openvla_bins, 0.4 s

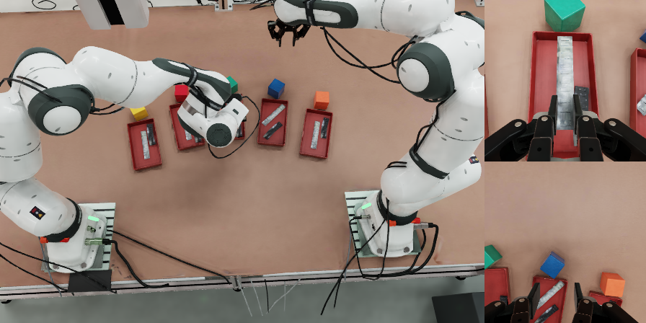R 154 -410 1230, 3 40 92, 100 -3 -2, 44. L -48 -168 1309, 5 -27 96, 100 -7 -7, 19. Camera 1214, 0 -40 -92

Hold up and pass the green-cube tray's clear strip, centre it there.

127 128 128 127 127 129 129 128 137 147 128 128 128 0
